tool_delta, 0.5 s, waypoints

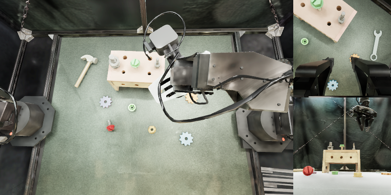R 62 409 149, -4 95 31, 86 -12 49, 31. L -379 384 66, 20 98 -1, 3 1 100, 49. Camera 645, -4 97 25, 100 5 0

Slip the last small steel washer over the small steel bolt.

R450564480521488465501 L500500500500500500501
